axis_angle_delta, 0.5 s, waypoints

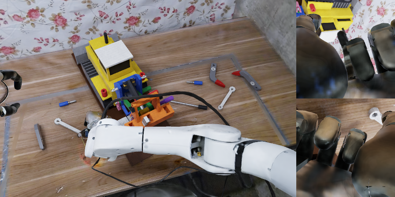R 552 199 43, 33 64 -69, -81 57 15, 35, tips 50 -131 244, 52 -177 243, 48 -134 149, 70 -130 139, 78 -143 115. L 483 296 398, 30 -29 -91, 92 -17 36, 32, tips -26 136 239, -27 177 240, -7 147 143, 14 148 139, 24 161 123. Camera 64 92 893, 54 -16 -83, -29 -96 0

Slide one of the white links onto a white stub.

right position: 0.7 1.4 -3.1; rotation: 0.51 -0.83 0.21 0.9; gripper: 3.8; thumb: 0.0 0.0 0.0; index: 0.0 0.0 0.0; ring: 0.0 0.0 0.0
left position: 0.0 0.0 0.0; gripper: 3.1; thumb: 0.0 -0.1 0.0; index: 0.0 0.0 0.0; middle: 0.0 0.0 0.0
